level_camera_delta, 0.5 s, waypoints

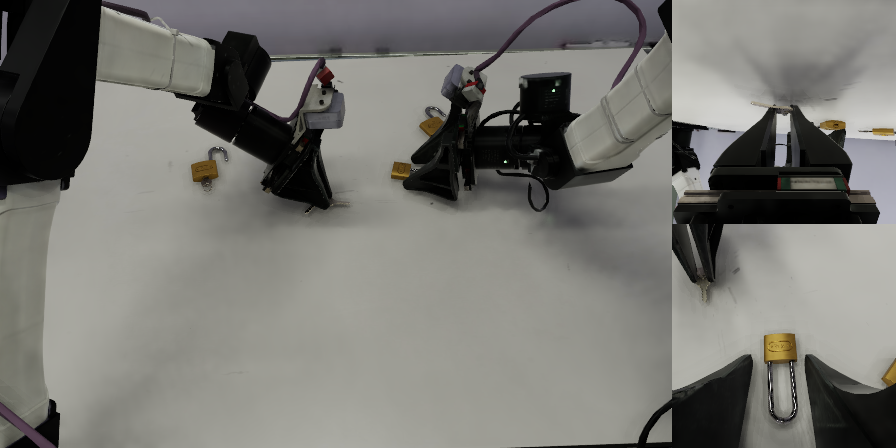R 103 517 540, -93 25 29, 30 1 96, 46. L -28 513 488, 82 56 -13, 11 7 99, 14. Camera 535, -2 76 65, 100 2 0

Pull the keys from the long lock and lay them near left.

R502496500501501500501 L440460410510473500486
